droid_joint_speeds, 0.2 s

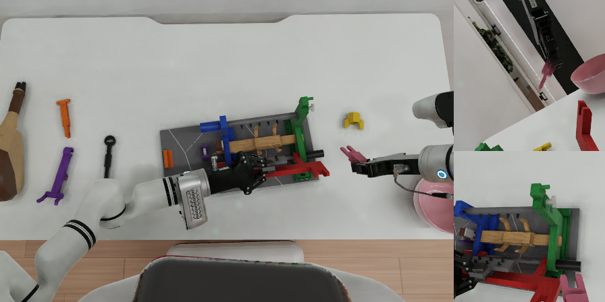R joints 34 35 -155 -110 123 29 -6, 258 -245 203, 15 42 -90, 27 -89 -37, 20. L joints -14 -116 131 51 37 49 -11, 270 -73 135, 26 -94 -22, -82 -10 -56, 9. Camera 145 3 861, 22 1 -98, -2 -100 -2

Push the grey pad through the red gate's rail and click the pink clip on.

[0.00, 0.00, 0.00, 0.00, 0.00, 0.00, 0.00, 1.00, 0.10, -0.01, 0.05, 0.07, 0.04, -0.07, 0.03, 0.94]
